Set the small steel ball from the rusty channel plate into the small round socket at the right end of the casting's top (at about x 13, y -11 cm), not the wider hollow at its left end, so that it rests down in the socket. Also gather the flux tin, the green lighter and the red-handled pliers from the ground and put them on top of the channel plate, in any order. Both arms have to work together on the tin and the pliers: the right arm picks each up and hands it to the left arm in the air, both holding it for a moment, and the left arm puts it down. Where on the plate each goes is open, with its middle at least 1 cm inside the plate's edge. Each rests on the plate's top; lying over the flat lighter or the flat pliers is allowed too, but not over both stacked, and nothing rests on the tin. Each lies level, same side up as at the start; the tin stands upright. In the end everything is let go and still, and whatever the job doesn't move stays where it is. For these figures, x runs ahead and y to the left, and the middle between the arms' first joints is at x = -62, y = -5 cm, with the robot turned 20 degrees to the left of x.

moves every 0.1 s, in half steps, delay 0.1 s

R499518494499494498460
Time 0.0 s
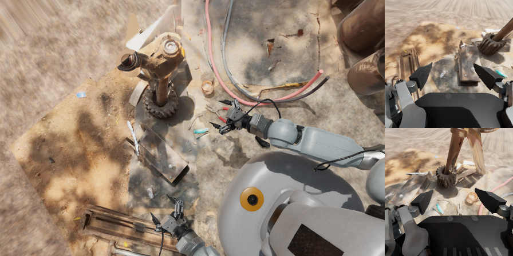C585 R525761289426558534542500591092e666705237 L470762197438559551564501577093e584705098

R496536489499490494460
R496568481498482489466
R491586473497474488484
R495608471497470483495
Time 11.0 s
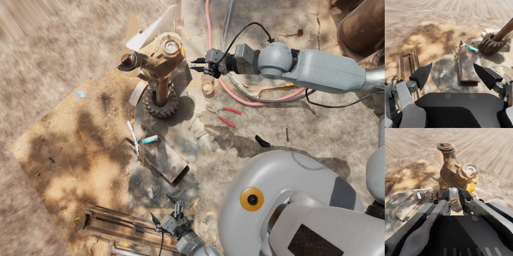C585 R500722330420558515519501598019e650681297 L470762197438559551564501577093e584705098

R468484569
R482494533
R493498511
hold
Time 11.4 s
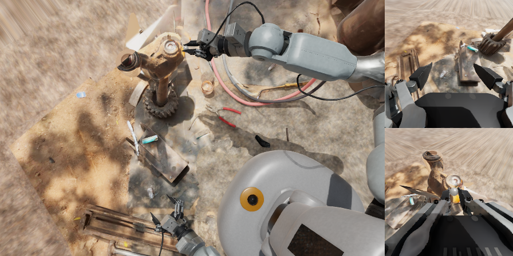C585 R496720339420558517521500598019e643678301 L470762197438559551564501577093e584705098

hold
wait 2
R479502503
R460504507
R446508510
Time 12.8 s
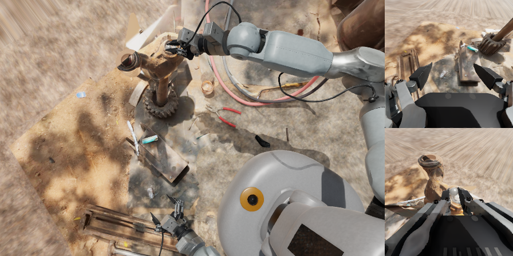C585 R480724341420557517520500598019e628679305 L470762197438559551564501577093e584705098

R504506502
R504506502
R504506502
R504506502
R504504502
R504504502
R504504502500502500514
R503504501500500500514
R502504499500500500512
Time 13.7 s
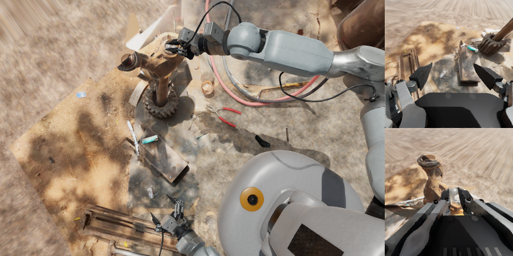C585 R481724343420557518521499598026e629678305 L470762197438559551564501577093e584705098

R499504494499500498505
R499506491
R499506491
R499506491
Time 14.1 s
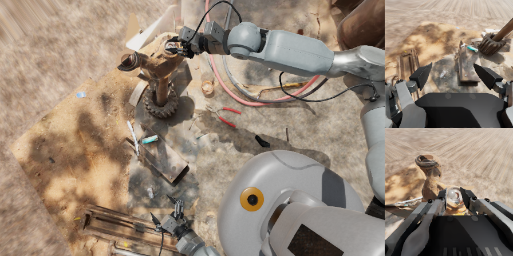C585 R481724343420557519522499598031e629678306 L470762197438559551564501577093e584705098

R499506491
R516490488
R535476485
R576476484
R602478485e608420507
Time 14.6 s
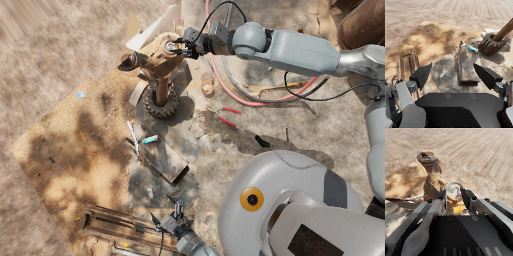C585 R489722341421558518522500598031e638672306 L470762197438559551564501577093e584705098

R621506481500498500540e612402503
R621528474500498496540
R600570461497502488540
R576592459496506484533
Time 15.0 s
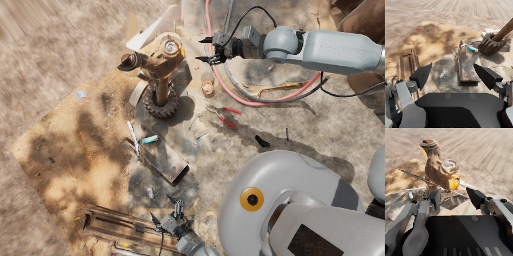C585 R514729339424562520524499597070e654660305 L470762197438559551564501577093e584705098

R549610449493506483521
R539616452492506482512
R532618452492508482500
R533620458494508481500
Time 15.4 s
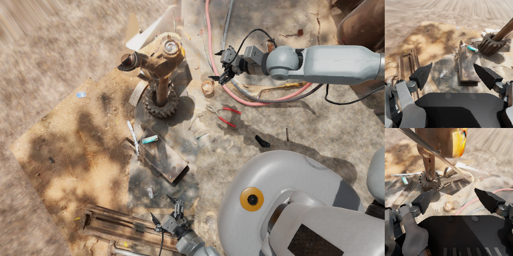C585 R524753331434573521530500595091e656663303 L470762197438559551564501577093e584705098

R531620454492508482500
R533620458492510482500
R525622463492508482500
R514626469493508483500
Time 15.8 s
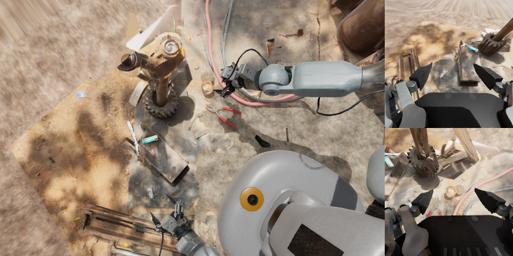C585 R532779322447583520535500594091e651676299 L470762197438559551564501577093e584705098

R484620493498506492500
R463614508499502498500
R459586517
R468560516
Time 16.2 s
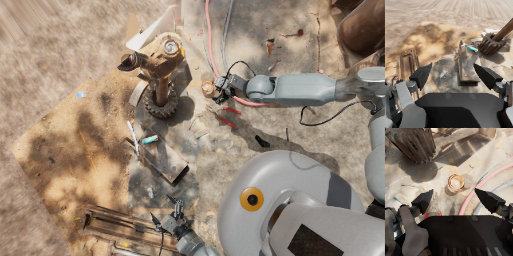C585 R529800321451585520537499593091e643688295 L470762197438559551564501577093e584705098

R479526512
R486504503
R488494503
R486492499
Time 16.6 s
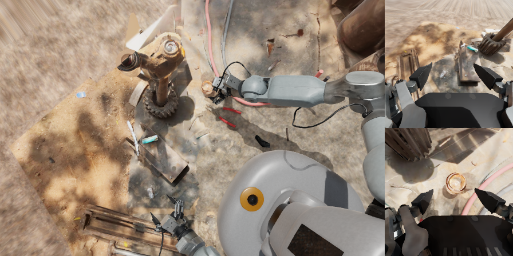C585 R527806323452585521538499593091e638692293 L470762197438559551564501577093e584705098

R487492498
R486492496
R489492497
R493494500
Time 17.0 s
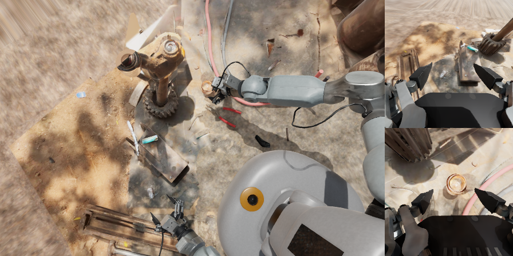C585 R526806323451585520537499593091e637692293 L470762197438559551564501577093e584705098

R497496502
hold
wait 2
R496510514
R494518526
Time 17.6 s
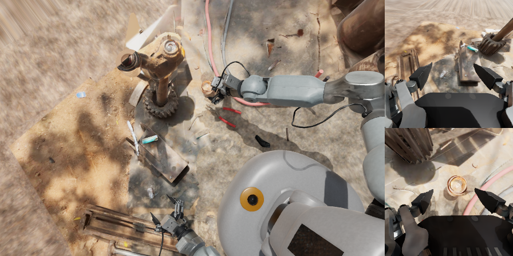C585 R525806323451585520537500593091e636693293 L470762197438559551564501577093e584705098

R492536526
R490548515 Le478492478
R490548506 Le473492474
R491542508
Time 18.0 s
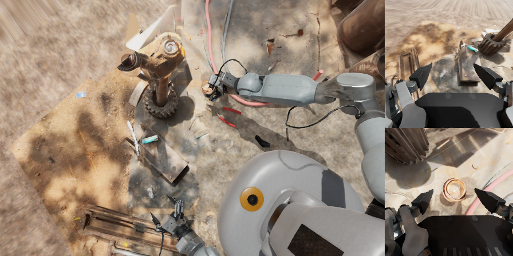C585 R522813327450584520537500593092e631695292 L469762197438559551564501577093e583705097

R497524506499502498460
R501510502499500498460
R503504501499500498460
R503502501500500500475
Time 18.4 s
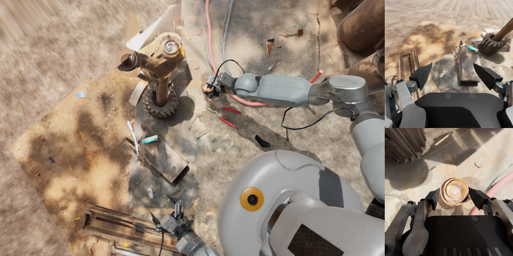C585 R521815328451585520537500593063e628697291 L470762197438559551564500577093e582705096

R504502500500500500480
R503502498499500498480
R503502498501500497480
R503482494
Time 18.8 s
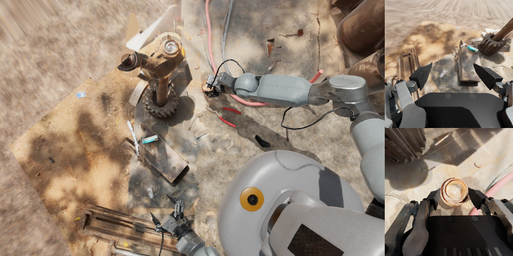C585 R521815328451585520537500593061e629696291 L470762197438559551564501577093e581704095

R505462488
R497426471499496503490 L504504511501504502500e481496488
R490402455499490503490 L507508521504508502500e475496484
R473404425499476503490 L515518535504512502500
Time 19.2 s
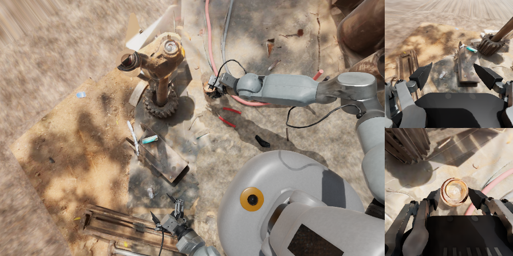C585 R523807324452586519536499593061e633693293 L470762199438558553565500576093e579704094

R459414404499466503490 L520524546506516503500
R452432389499458503490 L524530562509522504500
R449442384501452502490e479468533 L527536567508524507500
R446452386501454502490e462474531 L529540571508524507500
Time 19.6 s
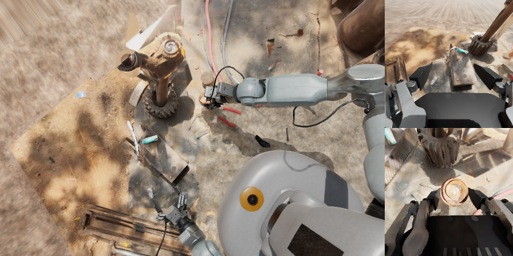C585 R515791302448585504508500600061e635687298 L474766212444550566576499565093e573706095

R443456389501456502490 L532542572510526506500
R437464391500460500490 L529540571510526506500
R431470388498464501490 L529542571508524507500
R422478392499468503490 L528542574508524507500
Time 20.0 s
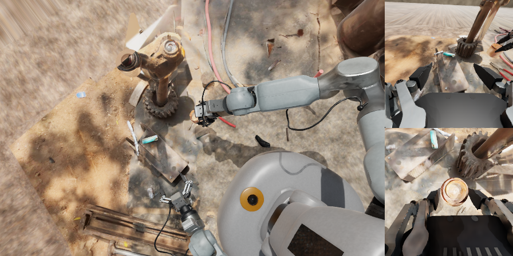C585 R504784280449585489479500598061e624685301 L480772227455542579587499550093e566710100

R421488398501472502490e408508497 L531540574510524506500
R420494405500476500490e402506494 L524536562507522505500
R424496412500478500490 L524534553506518503500
R441498437503484501490 L516526539504514502500
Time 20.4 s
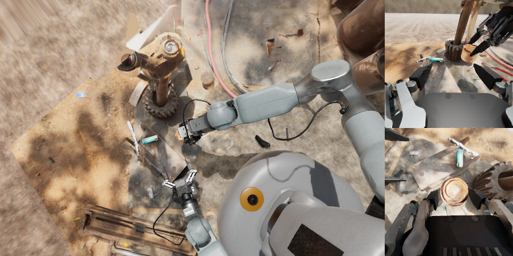C585 R489783260451585480462501592061e609687300 L485777241467534588593500536093e559714107

R457500453503490501490 L514522529503510501500
R479500480e466490501 L506512515
R492498493e483486507 L506508506
R497498506 L504504500
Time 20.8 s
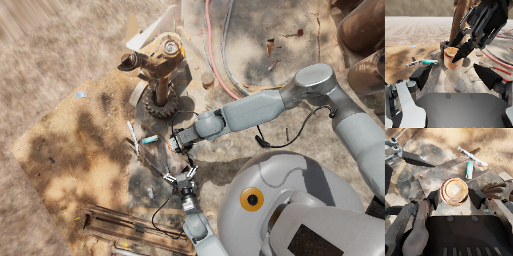C585 R484783253452585478458500591061e600688298 L487780245470532590595500532093e556715111

R499498505
R498498504
hold
hold
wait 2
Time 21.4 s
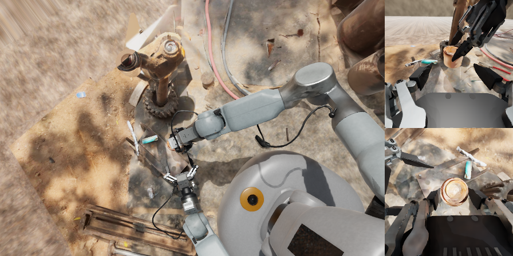C585 R483783254452585478458499591061e600687299 L487780245470532590595500531093e556715111

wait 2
L496508521
L489514541
L485516555
L482520554
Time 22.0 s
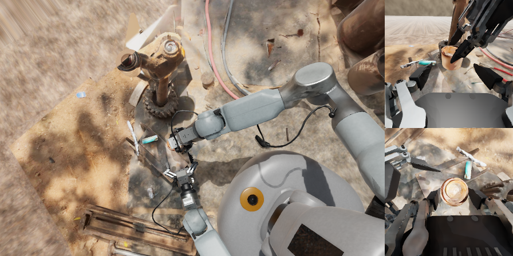C585 R483782254452585478458499591061e600687299 L486782250471532590595500531093e555717115

L486520547e466508540
L485516538e462504531
L490510519498500501460
L495504503498500501460
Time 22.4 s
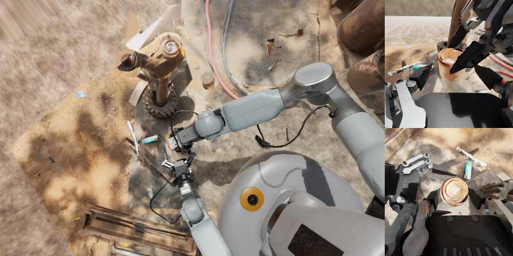C585 R483782254452585478458499591061e600687299 L483785259470532590595500531086e550718123

L500500500500500500460
L498500501500500500474
L497500499500500500479
L497500499500500500479
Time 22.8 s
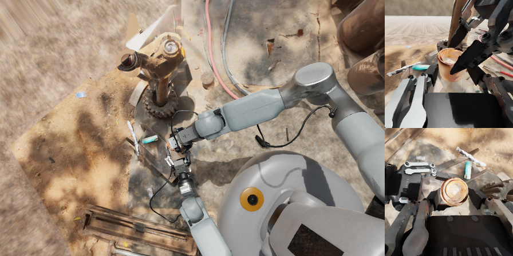C585 R483782254452585478458499591061e600687299 L484785259471533590595500531061e549718124

L497500499500500500479
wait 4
R500500500500500500515
R500500500500500500515
R500500500500500500513
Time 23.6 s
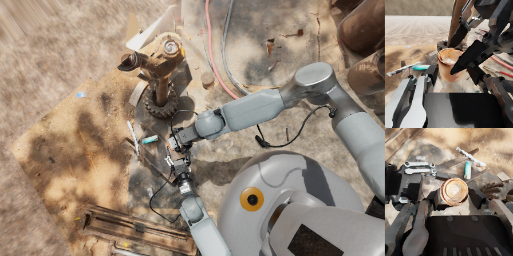C585 R483782254452585478458499591065e600687299 L484785259471533590595500531061e549718124

R500500500500500500505
hold
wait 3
R512482505
R522462510
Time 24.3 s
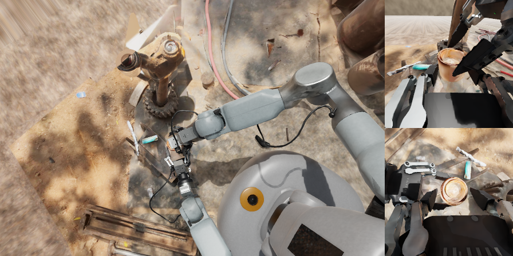C585 R484782254452585478458500591074e602686300 L483785259471533590595500531061e549718124

R549452529498510501500
R573450543498520501500e579458538
R597494557498536497500e596470526 L483502494501500502490e473494493
R601530560498546497500 L464506486e463492491
